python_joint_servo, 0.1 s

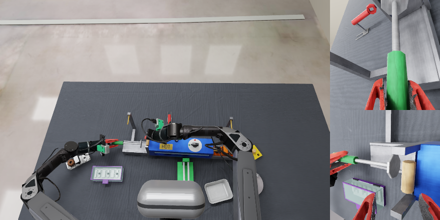R joints 37 169 -81 -18 -58 98, 467 98 207, 21 53 -82, -5 -83 -55, 40. L joints -15 119 -96 -67 40 142, 483 296 119, 28 -85 -44, -79 5 -61, 18. Camera 62 -3 1261, 48 2 -88, -1 -100 -2
right.servo_j([0.648, 2.948, -1.410, -0.313, -1.009, 1.714])
right.gripper.move(0.040)
left.servo_j([-0.264, 2.083, -1.676, -1.176, 0.703, 2.472])
left.gripper.move(0.018)

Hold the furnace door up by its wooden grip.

right.servo_j([0.660, 2.945, -1.405, -0.306, -1.012, 1.718])
left.gripper.move(0.000)
